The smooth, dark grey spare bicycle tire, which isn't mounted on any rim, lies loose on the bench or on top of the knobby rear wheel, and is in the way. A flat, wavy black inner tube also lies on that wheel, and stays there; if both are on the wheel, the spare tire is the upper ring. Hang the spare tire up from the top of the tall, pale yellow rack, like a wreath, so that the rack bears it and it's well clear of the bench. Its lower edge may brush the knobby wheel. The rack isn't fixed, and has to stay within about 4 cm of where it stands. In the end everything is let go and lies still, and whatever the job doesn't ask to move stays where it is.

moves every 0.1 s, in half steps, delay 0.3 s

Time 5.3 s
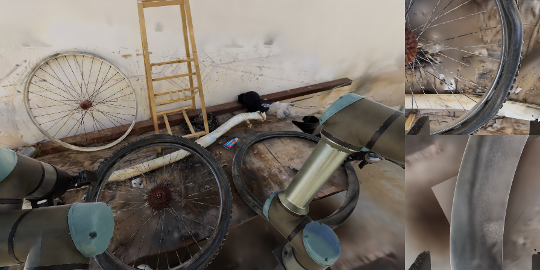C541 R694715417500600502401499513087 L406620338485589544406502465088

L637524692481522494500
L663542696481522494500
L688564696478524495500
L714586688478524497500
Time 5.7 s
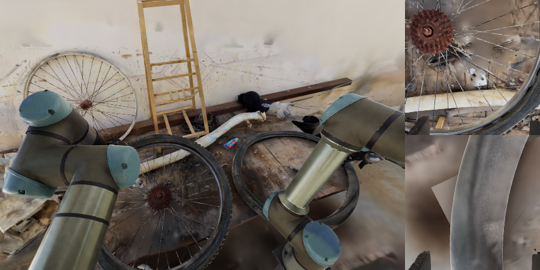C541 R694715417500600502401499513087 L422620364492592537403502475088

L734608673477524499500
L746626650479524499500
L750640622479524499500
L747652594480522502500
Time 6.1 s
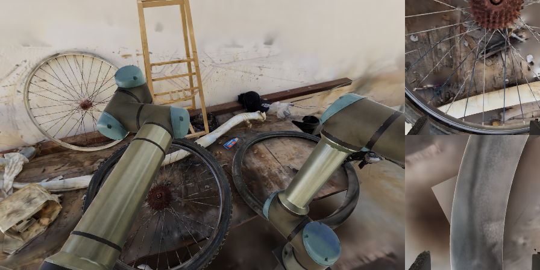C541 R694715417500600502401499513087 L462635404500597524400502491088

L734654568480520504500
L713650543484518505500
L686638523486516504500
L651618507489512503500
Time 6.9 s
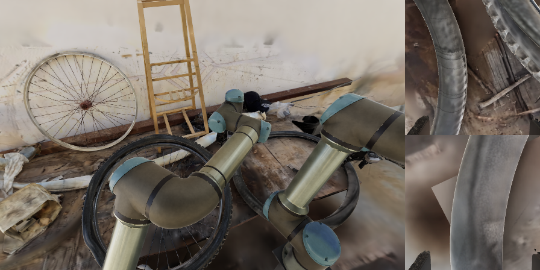C541 R694715417500600502401499513087 L537683426500600503401500513088

hold
hold
hold
L504536499
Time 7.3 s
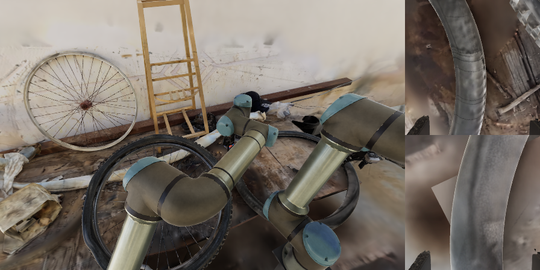C541 R694715417500600502401499513087 L541687425500600502401499514088

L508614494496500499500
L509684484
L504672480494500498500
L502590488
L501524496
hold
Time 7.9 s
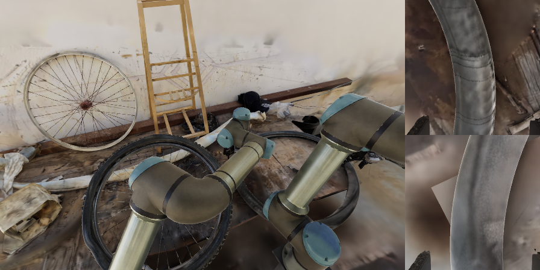C541 R694715417500600502401499513087 L542712424500600500401500514088

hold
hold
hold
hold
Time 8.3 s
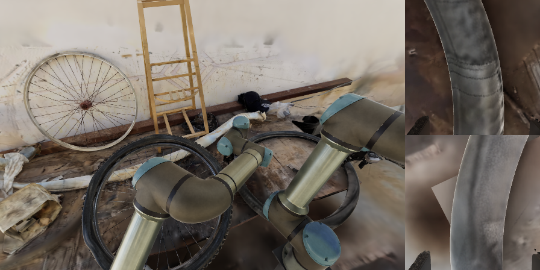C541 R694715417500600502401499513087 L542715423500600500401501514088

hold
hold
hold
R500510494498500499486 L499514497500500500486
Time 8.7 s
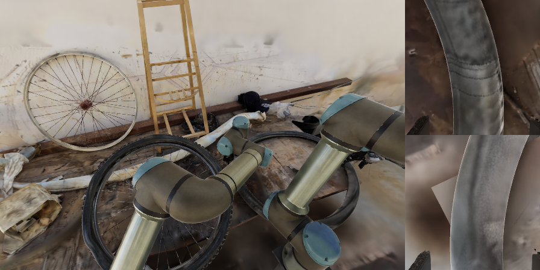C541 R694715417500600502401499513087 L542715423501600500401501514088

R501518490498500499486 L499526497500500500486
R502524486497500497487 L500534500502502501487
R501516492 L502522501
R500516494498500499486 L502522501500500500486
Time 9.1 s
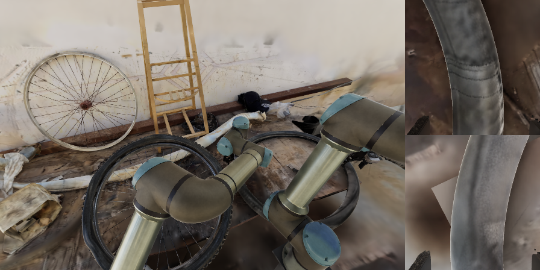C541 R695715416500600501401500513081 L542716423500600500401500514081

R499520497500500500486 L502524501500500500486
R499520497500500500486 L502524501500500500486
R500510500500500500460 L500510500502500501460
R500502500500500500460 L500502500500500500460
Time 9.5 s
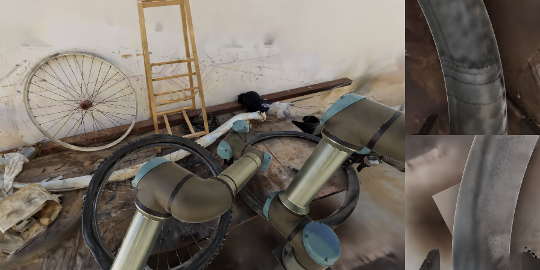C541 R695719414501600500401501514061 L542722423500600500401500514061

R500500500500500500460 L502500501500500500460
R500500500500500500460 L499498502500500500460
R500500500500500500460 L499500502500500500460
R500500500500500500460 L499500502500500500460
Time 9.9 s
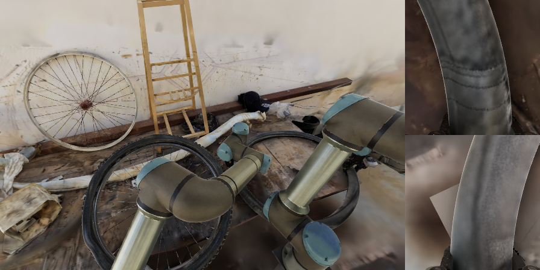C541 R695721414501600500401501514047 L542723423500600500401500515047

R500500500500500500460 L499500502500500500460
hold
hold
hold
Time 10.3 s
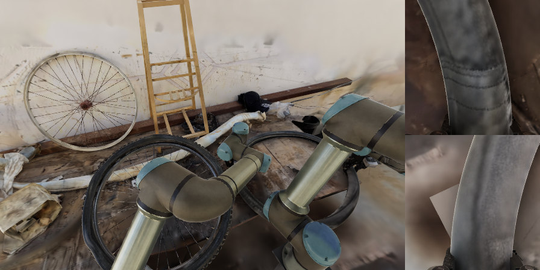C541 R695721414501600500401501514045 L542723423500600500401500515045

hold
R495486515502500501490 L496484513502500501490
R490470530 L489468528504500499490
R479444556508498501490 L480438548508498501490
R473428569510498501490 L473422556508498501490
R462412578515496501490 L465398562512496502490
R457404579515498501490 L457392560515496501490
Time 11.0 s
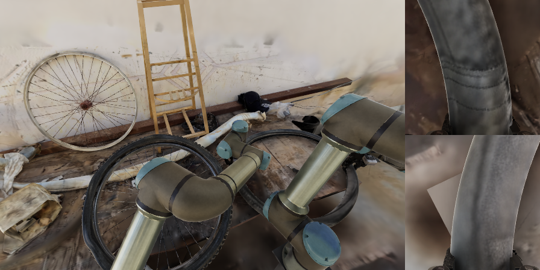C541 R694718417500600501401500514045 L541720426500600501401500515045

R448402569516496501490 L448386548518496502490
R443400564518496502490 L443384540518496502490
R433404550520494502490 L434384522520496502490
R429404542523494501490 L430388513523496501490
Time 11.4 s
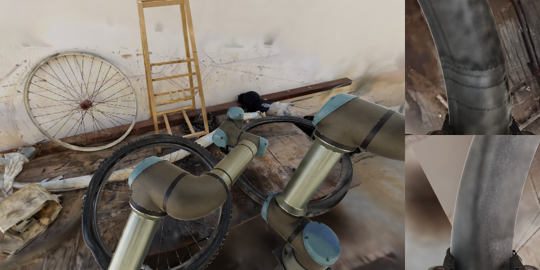C541 R687703431499600509401498512045 L534703436499600509401498512044

R421408529525494502490 L423390496525496502490
R418412519525494502490 L422394489525494502490
R412416511525494502490 L416398475525494502490
R411418507527494502490 L413402469527494502490
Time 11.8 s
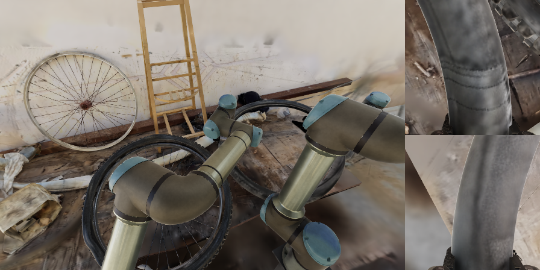C541 R674684440497597524400495508045 L520681440497597524401495509044

R407422501527494502490 L411408463527494502490
R406424499527494502490 L409410462527494502490
R403426495527494502490 L406416459527494502490
R401428495527494502490 L404416458527494502490
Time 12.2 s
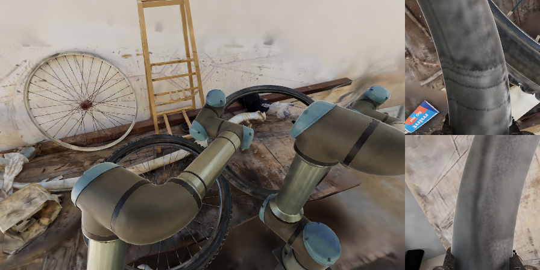C541 R660671441495593537400493504044 L506666436494593537400492504044

R398428496527494502490 L404420458527494502490
R395428499527494502490 L402420459527494502490
R394428503527494502490 L401422463528494503490
R391426504527494502490 L398422464528494503490
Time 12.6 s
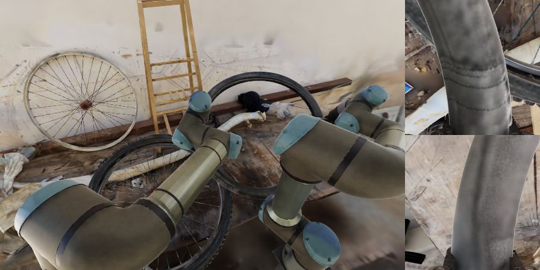C541 R639656440491584553400491498044 L487650427490584553401490498044

R392426509527494502490 L397424468527494502490
R391424511527494502490 L397424473526496504490
R391426517526494504490 L397426479524496504490
R391424519524494504490 L398426483526496504490
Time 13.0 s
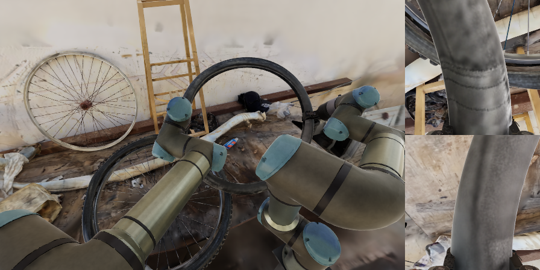C541 R623645440488575565401490494044 L471638422487575565401489493044

R421446516518494502490 L427448491518496502490
R448466510510496501490 L455466496513496500490
R470480507506498500490 L477480499506498500490
R470478507506498500490 L475480498506498500490
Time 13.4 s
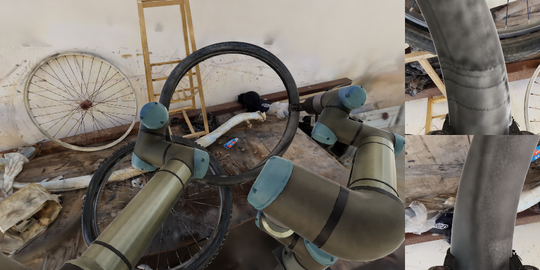C541 R604632443484564575401489489044 L452625418483564575401488489044

R472478508506498500490 L475480498506500500490
R472478508506498500490 L473480500506500500490
R470478507506498500490 L475480500506500500490
R474478508506498500490 L477480499506498500490
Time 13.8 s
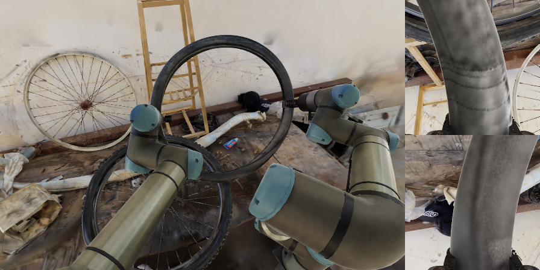C541 R597627445483560578402489487044 L446621418482560578402488486044

R474478508506498500490 L477480499506498500490
R473478510506498500490 L477480501506498502490
R472480510506498500490 L474480502506500502490
R473478510506498500490 L474480502506500500490
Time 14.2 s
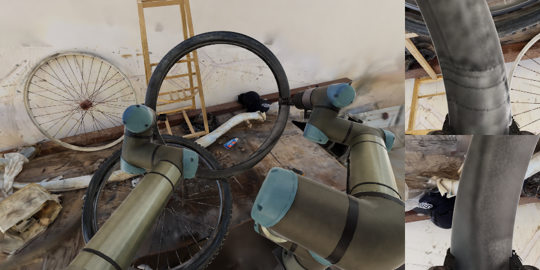C541 R593624446482558580402489485044 L442618418482558580402488486044

R473478510506500500490 L476478503506500500490
R473478510506500502490 L479478501506498500490
R473480510506498502490 L478478503506498500490
R473478510506498500490 L476478503506498500490
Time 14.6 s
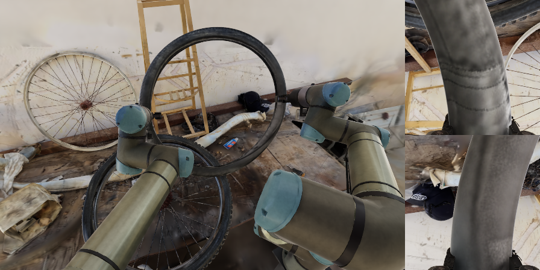C541 R588621448481555582402490484044 L437616418481555581402488485044

R473478512506498500490 L475478505506498500490
R473478512 L477480505506500500490
R475478513506498500490 L477480505506500500490
R473480512506498500490 L477478505506500500490
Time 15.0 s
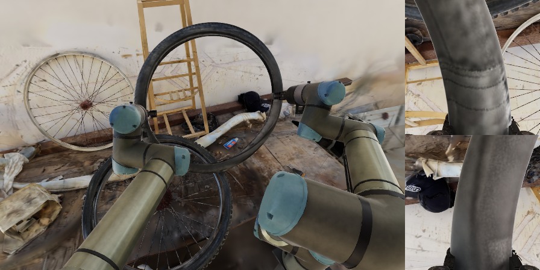C541 R583617450480552583402489483044 L433613419480552583402489483044

R473480512506498500490 L479478506506498500490
R473480510504498501490 L479480506506500502490
R473478510506498502490 L477480505506500502490
R473480510506498500490 L477480505506500502490
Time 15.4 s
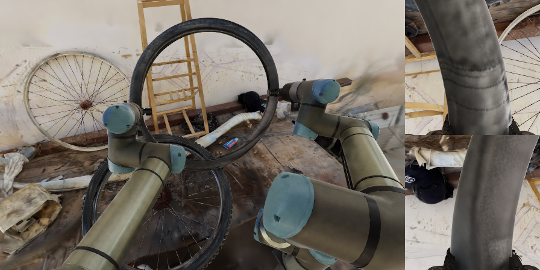C541 R578614452479549585402490482044 L428609420479549585402489482044

R473478512506498500490 L479480506506498500490
R475478513 L479480508
R476478515506500500490 L479480508504498499490
R474480515506500500490 L477480507506500500490
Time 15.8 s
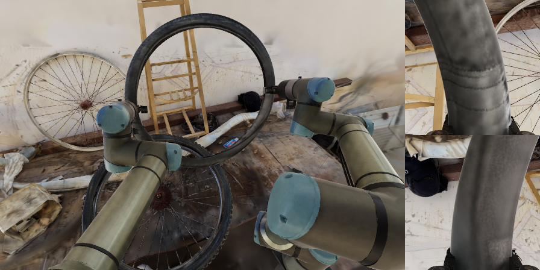C541 R574610454478546586402490481044 L424606420478546586402489481044

R474478515506498500490 L479480508506500500490
R475478513504498501490 L479480508506500500490
R475478513506498502490 L480480508506498500490
R475480513 L479480508
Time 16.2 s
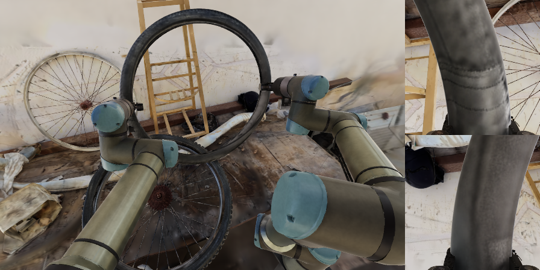C541 R570607457478543588402490480044 L420604422477543587403489480044

R475480513506498500490 L478480510506498502490
R474478515 L476480509
R474478515506498500490 L478482510506500500490
R474476515 L478480510
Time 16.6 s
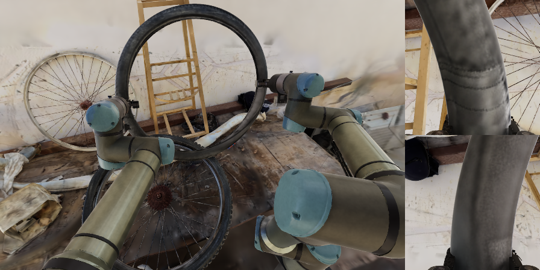C541 R565604459477541588403490479044 L416601423477541588403490479044

R477480513506500500490 L480480510506500500490
R476480515 L480478508
R476480515506498500490 L480480508506498502490
R476478515 L480480508
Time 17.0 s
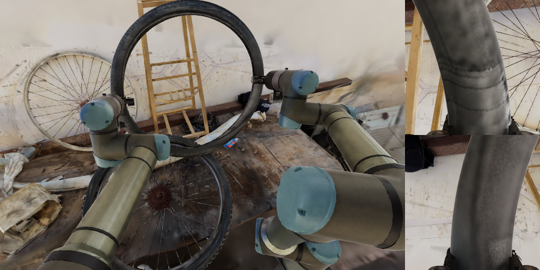C541 R561600462476538589403491478044 L412598425476538589403490478044

R476480515506498502490 L480480510506500500490
R474478515 L477480512
R476480515506500502490 L479482512506500500490
R476478515 L482480511
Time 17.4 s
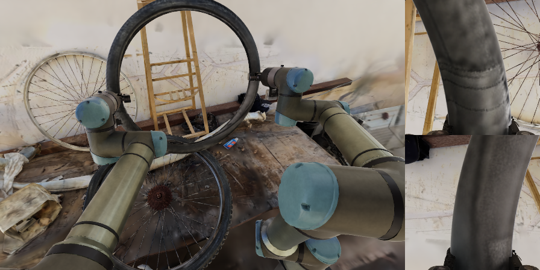C541 R557597465476535590403491477044 L408595426475536590403490477044

R476480515504498499490 L482480511506498500490
R476478515504498499490 L480480510
R476480515 L479480512506498500490
R476478515506498500490 L480482510
